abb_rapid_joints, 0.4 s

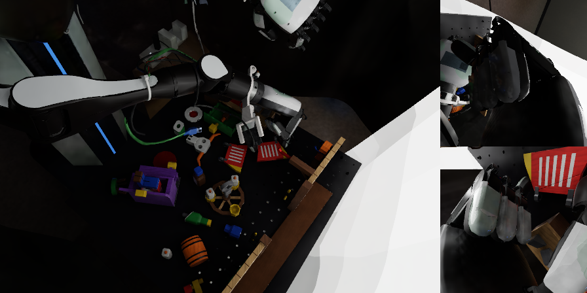R joints -16 -119 96 -73 -32 -28, 516 137 33, 7 -8 -99, -72 -69 0, 55, tips 38 111 71, 39 32 78, 24 75 5, 40 72 -8, 55 71 -20. L joints -14 -44 42 55 64 30, 434 268 212, -1 -1 -100, 100 1 -1, 22, tips 19 -96 80, 18 -47 81, 14 -73 18, 31 -74 7, 48 -74 -3. Camera 628 -214 665, -28 38 -88, 80 59 0
T_ROB_R: MoveAbsJ [-16.5,-119.4,96.4,-73.4,-31.5,-27.7], vmax, fine, tool0;
T_ROB_R: g_MoveTo 55.3;
T_ROB_R: Set_thumb [37.7,110.9,71.3];
T_ROB_R: Set_index [39.0,32.1,78.1];
T_ROB_R: Set_middle [24.1,74.7,5.4];
T_ROB_R: Set_ring [39.9,72.1,-7.8];
T_ROB_R: Set_little [55.2,70.5,-19.6];
T_ROB_L: MoveAbsJ [-14.5,-43.9,42.0,55.0,63.8,29.6], vmax, fine, tool0;
T_ROB_L: g_MoveTo 22.0;
T_ROB_L: Set_thumb [18.8,-95.6,79.6];
T_ROB_L: Set_index [17.7,-47.3,81.4];
T_ROB_L: Set_middle [14.2,-73.2,17.7];
T_ROB_L: Set_ring [30.9,-73.5,7.4];
T_ROB_L: Set_little [47.8,-73.6,-2.8];

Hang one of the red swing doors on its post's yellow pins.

T_ROB_R: MoveAbsJ [-15.8,-119.0,95.6,-73.8,-32.7,-27.9], vmax, fine, tool0;
T_ROB_R: g_MoveTo 10.7;
T_ROB_R: Set_thumb [37.6,111.8,71.3];
T_ROB_R: Set_index [38.9,31.7,78.2];
T_ROB_L: MoveAbsJ [-15.2,-44.4,42.4,54.7,64.2,30.0], vmax, fine, tool0;
T_ROB_L: g_MoveTo 27.4;
T_ROB_L: Set_thumb [18.9,-94.8,79.4];
T_ROB_L: Set_index [17.7,-48.0,81.1];
